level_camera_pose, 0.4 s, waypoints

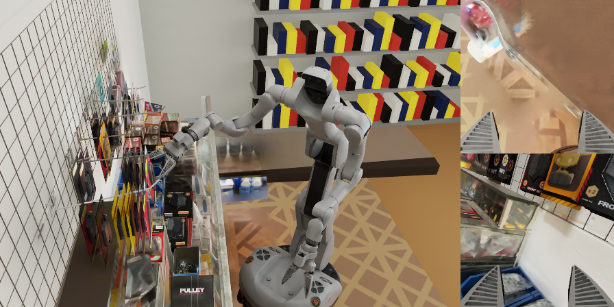R -352 1084 1458, -65 23 -73, -75 -35 56, 95. L 308 1627 1230, -29 87 -40, -79 2 62, 119. Base. Camera 1446, 0 56 83, 100 0 0
R412771615435523427425465556095 L577907557471587460421502562119 B500500500

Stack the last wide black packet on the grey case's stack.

R411759614416493446450471582096
